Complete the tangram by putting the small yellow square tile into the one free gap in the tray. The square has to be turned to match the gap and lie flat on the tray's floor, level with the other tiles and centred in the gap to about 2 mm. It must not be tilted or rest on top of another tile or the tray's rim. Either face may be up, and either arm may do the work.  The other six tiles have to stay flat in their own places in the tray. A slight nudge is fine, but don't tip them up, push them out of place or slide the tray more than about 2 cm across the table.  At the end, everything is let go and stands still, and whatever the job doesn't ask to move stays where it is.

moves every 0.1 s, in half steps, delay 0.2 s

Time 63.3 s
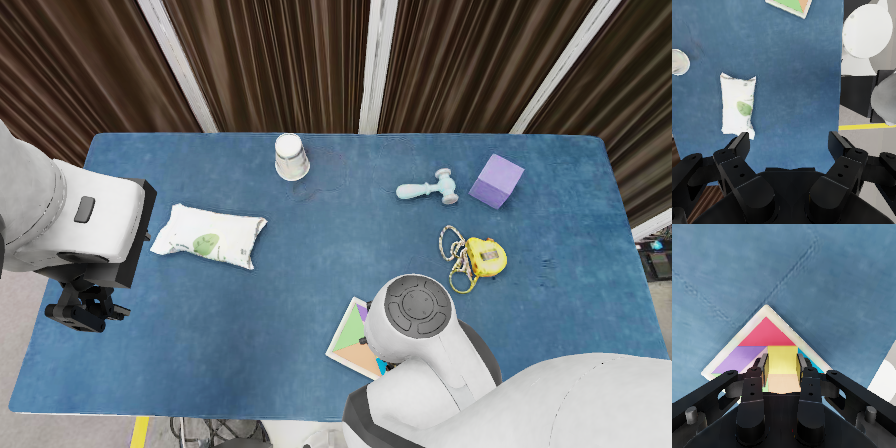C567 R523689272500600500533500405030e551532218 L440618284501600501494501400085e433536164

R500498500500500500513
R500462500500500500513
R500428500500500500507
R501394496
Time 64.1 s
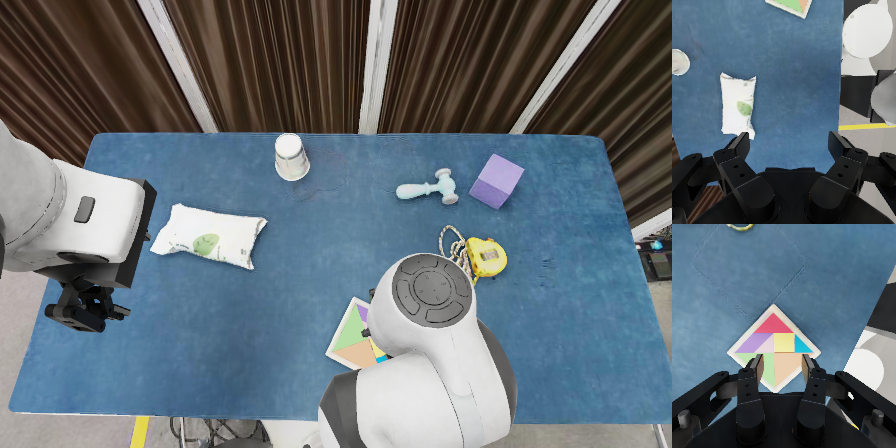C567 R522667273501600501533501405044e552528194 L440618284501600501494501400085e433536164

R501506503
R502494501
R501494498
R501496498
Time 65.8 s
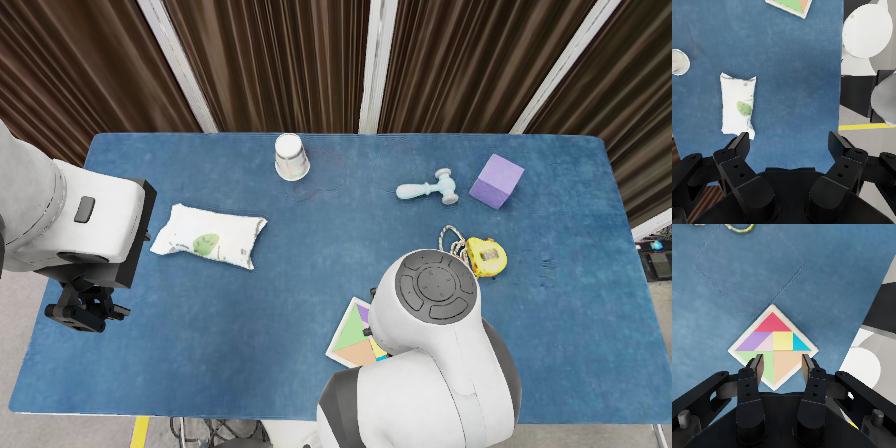C567 R522669272500600500533500405044e552528192 L440618284501600501494501400085e433536164

hold
hold
hold
hold
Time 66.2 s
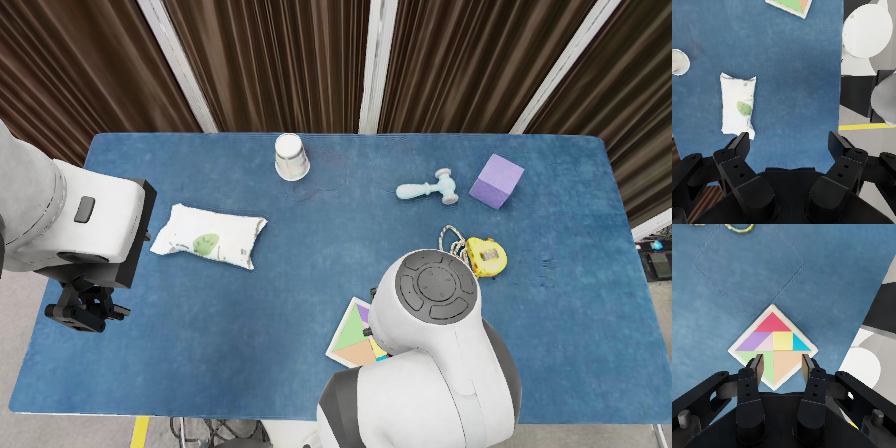C567 R523669272500600500533500405044e552528192 L440618284501600501494501400085e433536164

hold
hold
hold
hold
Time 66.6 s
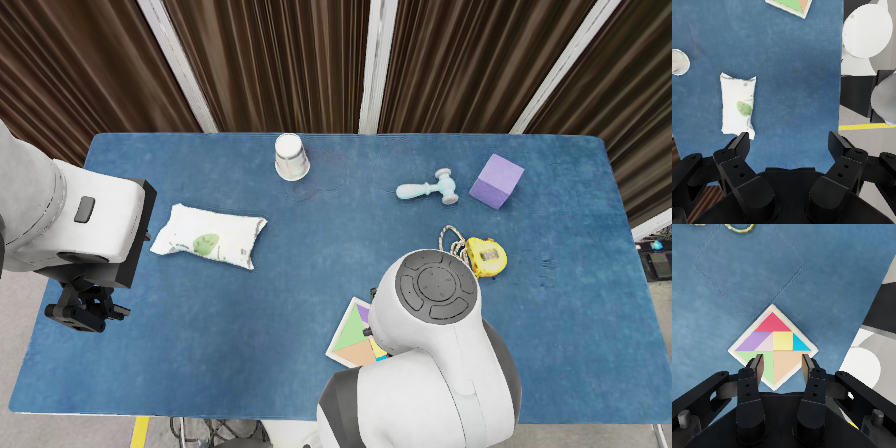C567 R523669272500600500533500405044e552528192 L440618284501600501494501400085e433536164

done
